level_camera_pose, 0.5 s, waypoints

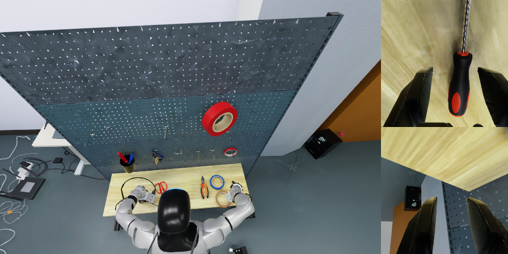R 291 1092 396, 32 81 48, -72 -12 68, 30. L -326 1169 345, -6 100 4, -33 2 -94, 47. Camera 1198, -1 77 63, 100 1 0
R573773349532581548428488568030 L419792336494600504467502406047

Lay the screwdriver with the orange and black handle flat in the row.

L417796335492600503466500406003
